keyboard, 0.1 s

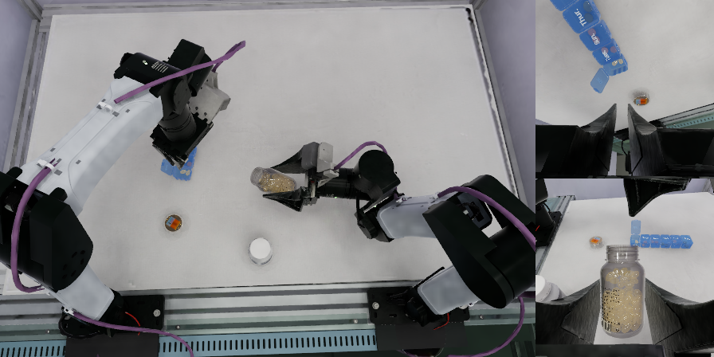R 8 692 207, -100 1 9, 9 1 100, 48. L -174 691 254, 0 100 1, 82 1 -58, 13. Camera 795, 0 95 30, 100 0 0

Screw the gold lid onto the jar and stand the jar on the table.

R> x18 L> a2 f1 s10 q7 z40
